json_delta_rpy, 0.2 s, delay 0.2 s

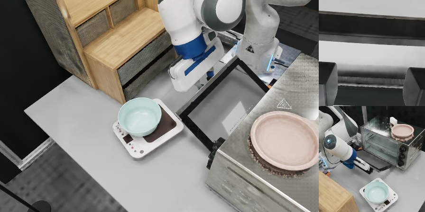R 346 -3 102, 1 47 -88, -100 4 1, 31. Camera 828 285 715, -42 -44 -79, -64 76 -8

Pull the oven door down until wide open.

{"arm": {"position": {"x": -0.6, "y": -9.8, "z": -15.8}, "rotation": {"roll": 0.2, "pitch": 0.0, "yaw": 0.0}, "grip": 0.39}}
